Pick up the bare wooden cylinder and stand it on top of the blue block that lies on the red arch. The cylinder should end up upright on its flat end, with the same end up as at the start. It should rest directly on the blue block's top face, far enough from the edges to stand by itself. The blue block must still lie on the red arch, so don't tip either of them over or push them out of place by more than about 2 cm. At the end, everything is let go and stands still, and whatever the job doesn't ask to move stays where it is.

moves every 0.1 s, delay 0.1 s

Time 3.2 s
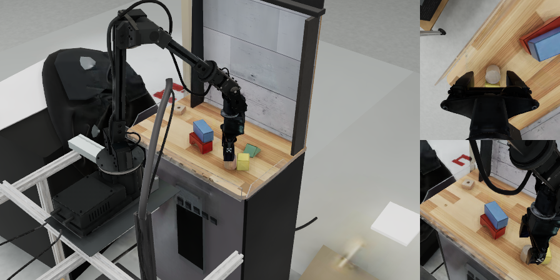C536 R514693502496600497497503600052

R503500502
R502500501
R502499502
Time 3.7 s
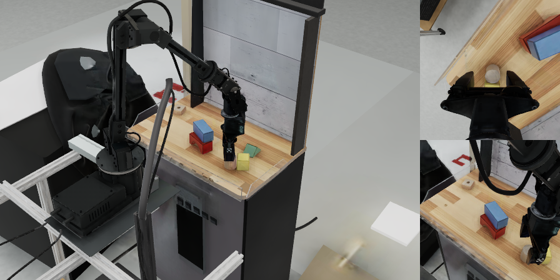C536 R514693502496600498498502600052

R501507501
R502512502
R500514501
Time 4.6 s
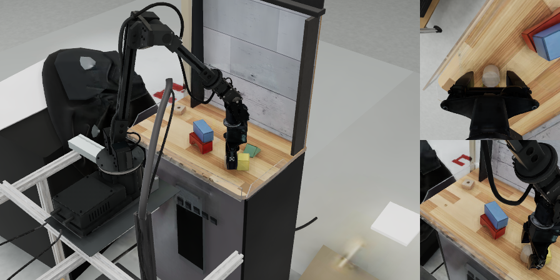C536 R516700503498600498499502600052

R497505500500500501460
R498503500500500501460
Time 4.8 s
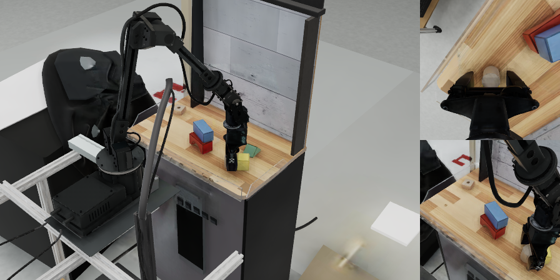C536 R516700503498600498499502600052

R498501500500500501462
R498501500500500501473
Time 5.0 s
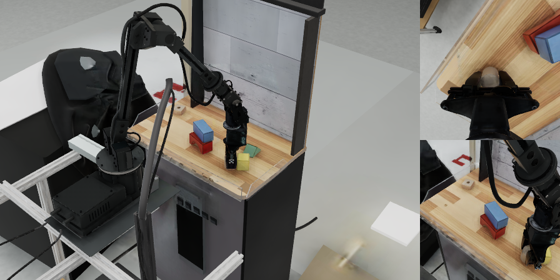C536 R516701503497600498499502600028

R498501500500500501473
R498501500500500501473
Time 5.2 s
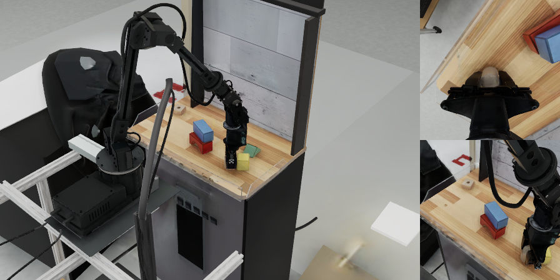C536 R516701503497600498499502600028

R498501500
R498501499
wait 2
R499491500
R499481500
R500470500
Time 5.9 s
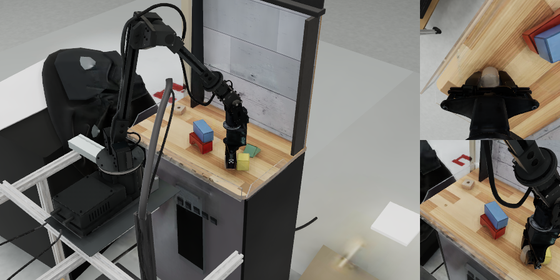C536 R515700503496600498500502600028

R504460502
R503463504501496497490
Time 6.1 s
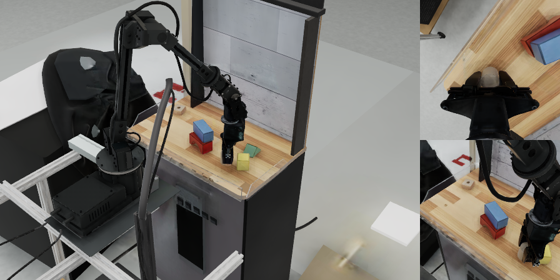C536 R513697502493600497500503600028

R503468507502492496490
R494474516501488497490
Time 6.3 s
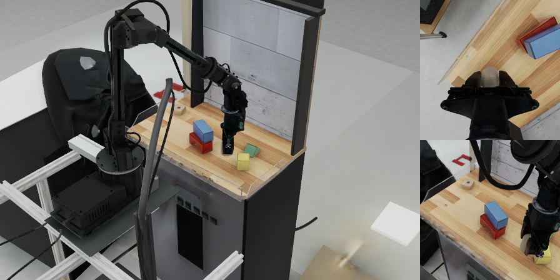C536 R513690502494600497499503600028

R487475525501486497490
R489480522501488497490
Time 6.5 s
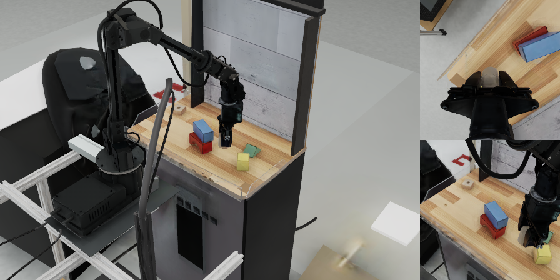C536 R511685506494600497490502600028

R488486522501488497490
R485490524501488497490
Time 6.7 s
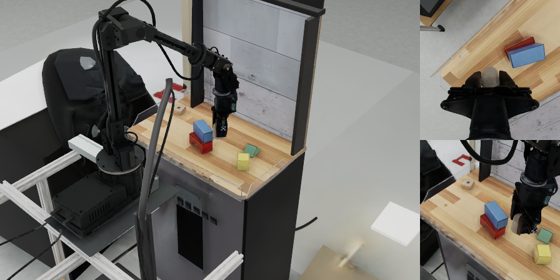C536 R508683510495600497483502598028

R485491524501488498490
R488494520501490498490
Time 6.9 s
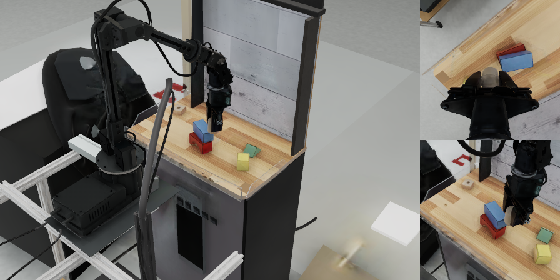C536 R506682513495600497476502597028

R492497516501493498490
R494497514501494498490
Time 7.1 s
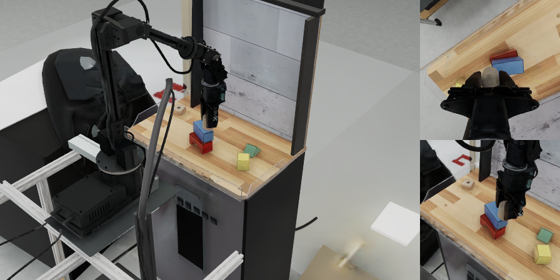C536 R502682517495600496469502595028

R495497512501495498490
R497497510501496498490
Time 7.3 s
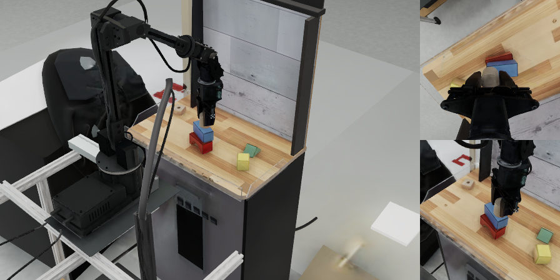C536 R500682519495600496465502594028

R499496507501498498490
R500498506501498498490
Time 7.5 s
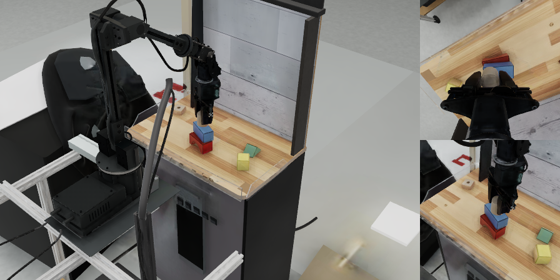C536 R499682520495600496463502593028

R501500506501497498490
R500502507501497498490
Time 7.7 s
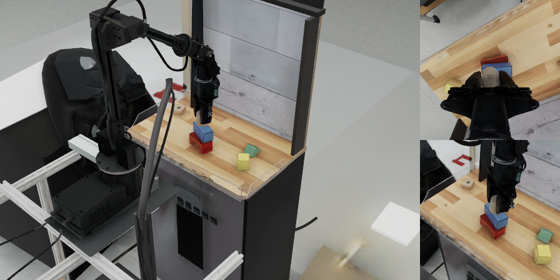C536 R498682521495600496463502593028

R499503507501496498490
R500500505501497498490
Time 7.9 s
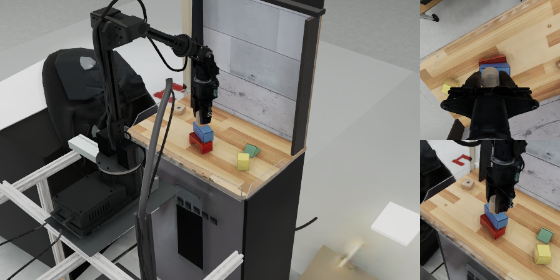C536 R498683522496600496461502592028

R501498503
R502498502
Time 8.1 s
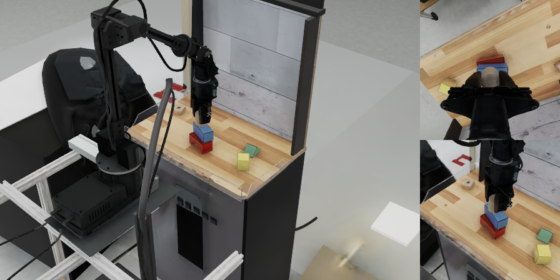C536 R498683523496600496460502592028

R503498502
R503497502
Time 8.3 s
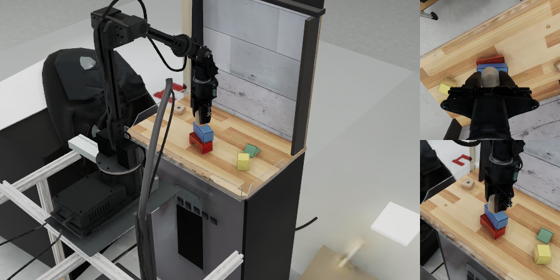C536 R498683523496600496460502591028

R502498501
hold
R501503501
R501506501
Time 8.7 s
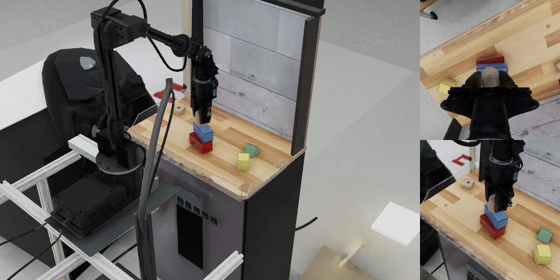C536 R498683523496600497460502591028

R500507500
R500507500
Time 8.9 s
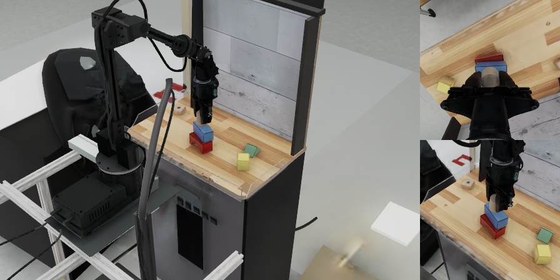C536 R499684524498600498460501591028

R500508499
R499509498
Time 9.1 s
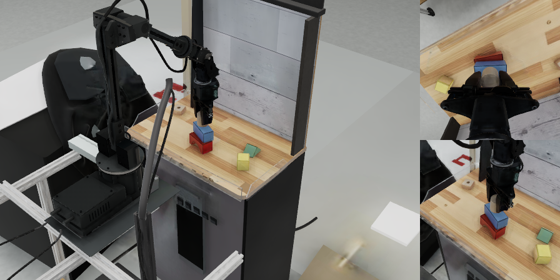C536 R499684524498600498459501591028

R498507498
R499503499
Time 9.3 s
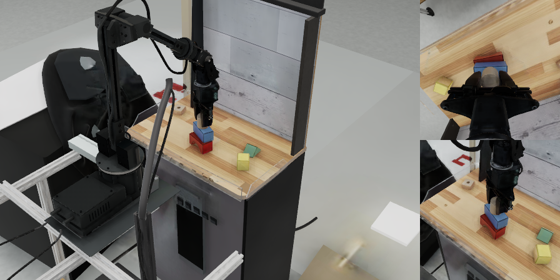C536 R499686524498600498460501591028

R499502499
R499502498
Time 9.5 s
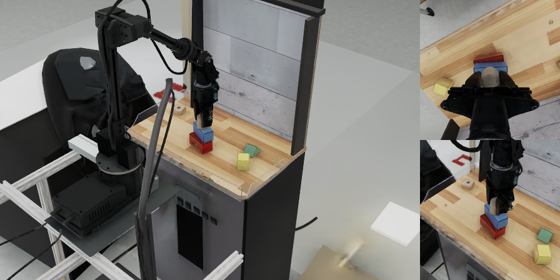C536 R499686524498600498460501591028

R499502499
R499502499
R499502498
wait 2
R500501500499500501524
R500501499499500501524
R500501499500500500520
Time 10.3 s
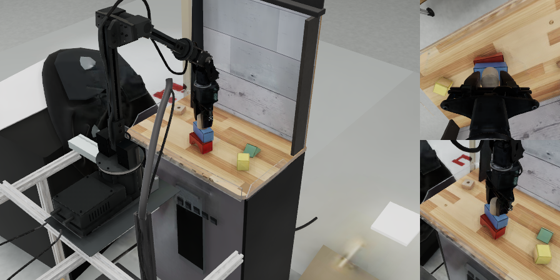C536 R499687524497600498460501591039

R500498500
R501497501
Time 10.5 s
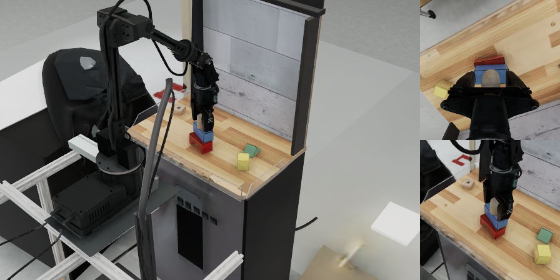C536 R498688523497600497460502591050

R501498501
hold
R500488501
R501477501
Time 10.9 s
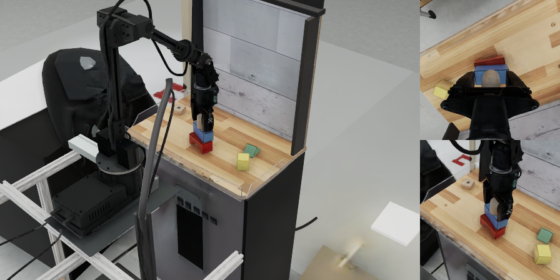C536 R498688523496600497460502591050

R501466501
R502460502
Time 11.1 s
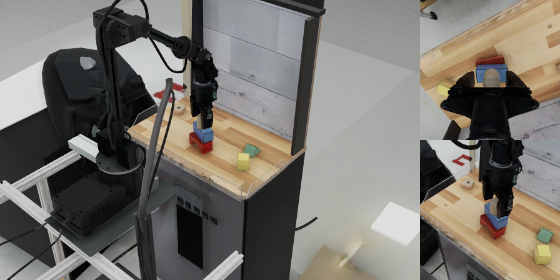C536 R498683523496600496459502591050

R502474502
R502490502
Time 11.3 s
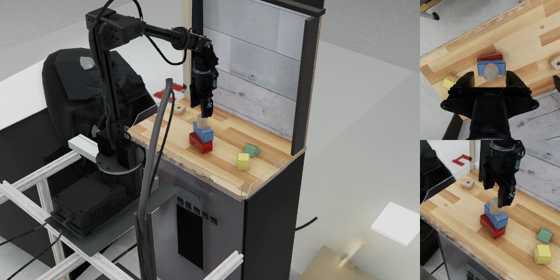C536 R498676524497600497459501591050

R501497500
R501497500
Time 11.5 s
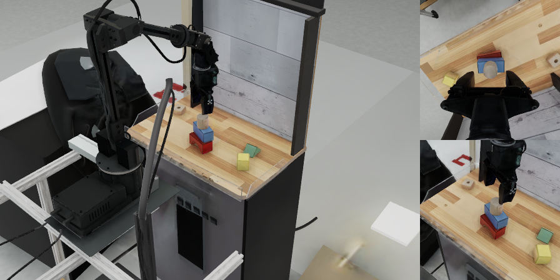C536 R498675524497600498459501591050

R501498500
R502497501
R501498501
hold
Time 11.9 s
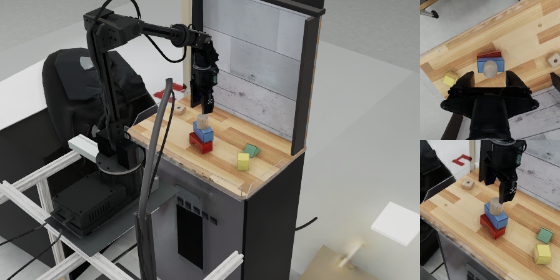C536 R498675524497600498459501591050

hold
hold
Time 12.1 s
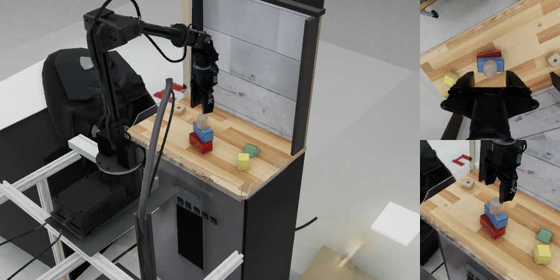C536 R498675524497600498459501591050

hold
hold
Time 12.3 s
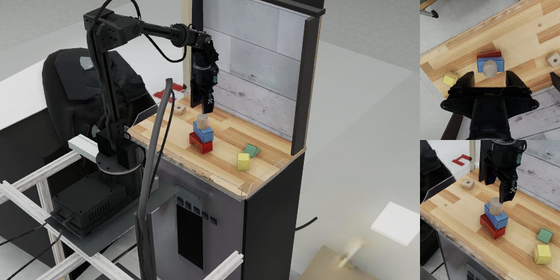C536 R498675524497600498459501591050

hold
hold
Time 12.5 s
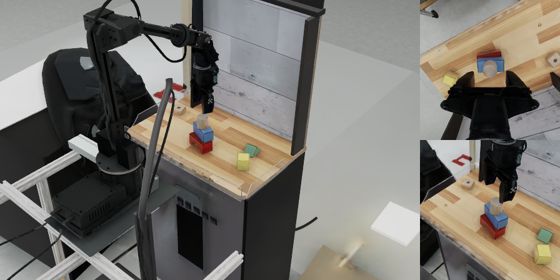C536 R498675524497600498459501591050

hold
hold
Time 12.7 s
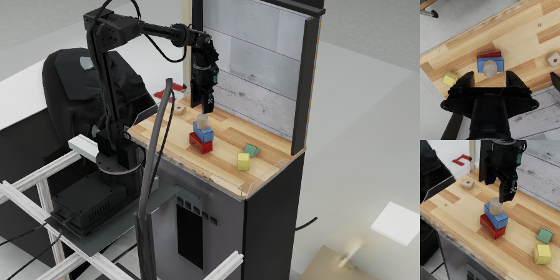C536 R498675524497600498459501591050

hold
hold
